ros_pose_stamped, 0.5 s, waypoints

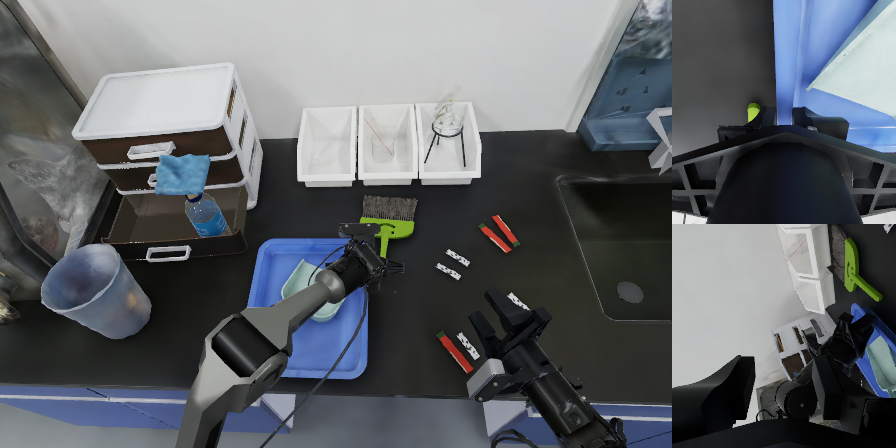R 279 -174 219, 89 45 -9, -24 28 -93, 45. L 446 31 46, 45 2 -89, -2 100 1, 16. Camera -8 -4 852, 58 11 -81, 7 -99 -9
right_pose: {position: {x: 0.2794, y: -0.1737, z: 0.2194}, orientation: {x: -0.549, y: 0.495, z: -0.244, w: 0.628}}
right_gripper: {position: 0.0446}
left_pose: {position: {x: 0.4463, y: 0.0306, z: 0.0460}, orientation: {x: -0.010, y: 0.972, z: 0.006, w: 0.233}}
left_gripper: {position: 0.0157}

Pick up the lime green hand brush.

right_pose: {position: {x: 0.2794, y: -0.1737, z: 0.2193}, orientation: {x: -0.549, y: 0.495, z: -0.244, w: 0.627}}
right_gripper: {position: 0.0437}
left_pose: {position: {x: 0.4473, y: 0.0348, z: 0.0460}, orientation: {x: -0.017, y: 0.973, z: 0.008, w: 0.231}}
left_gripper: {position: 0.0134}
